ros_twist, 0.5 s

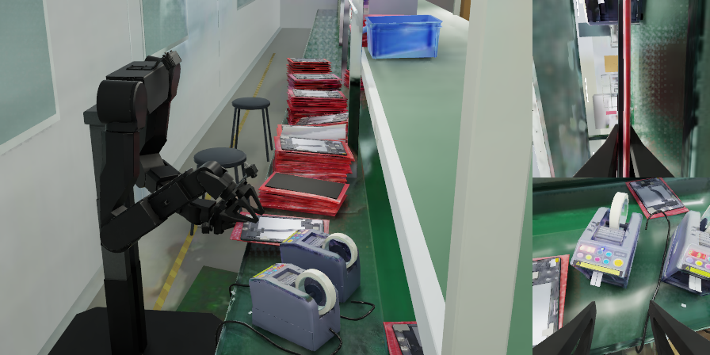R 380 -281 202, 78 -15 -61, -19 -98 0, 52. L 312 -39 69, 96 -28 -6, -5 6 -100, 8. Camera 544 -1771 857, -9 94 -34, 100 9 0

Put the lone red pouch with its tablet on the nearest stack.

right_twist: {linear: {x: 0.000, y: 0.000, z: 0.000}, angular: {x: 0.00, y: 0.00, z: 0.00}}
right_gripper: {position: 0.052}
left_twist: {linear: {x: 0.025, y: 0.116, z: 0.082}, angular: {x: 0.00, y: -0.03, z: -0.04}}
left_gripper: {position: 0.000}
